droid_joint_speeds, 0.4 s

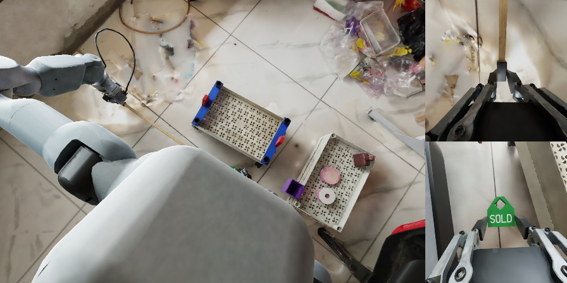R joints -93 64 3 112 -43 -26 -47, 163 -46 83, 16 41 -90, 98 -17 10, 60. L joints 71 -9 17 -76 7 -11 37, 179 584 77, -5 -4 -100, -100 6 5, 20. Camera 91 18 1181, 14 8 -99, 52 -85 0

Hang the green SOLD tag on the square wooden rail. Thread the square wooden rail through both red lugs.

[0.03, -0.22, -0.05, 0.06, -0.04, 0.59, 0.21, 0.76, -0.29, -0.07, -0.11, 0.28, 0.12, -0.29, 0.35, 1.00]
